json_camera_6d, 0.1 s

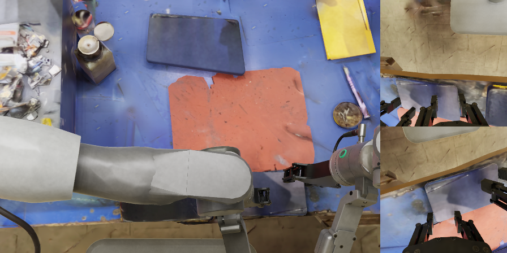R 191 93 865, -29 21 93, -95 -20 -25, 35. L 99 132 848, 24 26 93, -97 14 22, 35. Camera 875, 3 -27 -96
{"right": {"position": [0.191, 0.093, 0.865], "rotation": [-0.133, 0.958, -0.254, -0.947, -0.198, -0.253], "gripper": 0.035}, "left": {"position": [0.099, 0.132, 0.848], "rotation": [0.071, 0.956, -0.284, -0.967, 0.136, 0.215], "gripper": 0.035}}

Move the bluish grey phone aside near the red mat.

{"right": {"position": [0.181, 0.098, 0.866], "rotation": [-0.124, 0.956, -0.264, -0.940, -0.199, -0.278], "gripper": 0.034}, "left": {"position": [0.107, 0.132, 0.848], "rotation": [0.067, 0.958, -0.280, -0.962, 0.137, 0.237], "gripper": 0.034}}
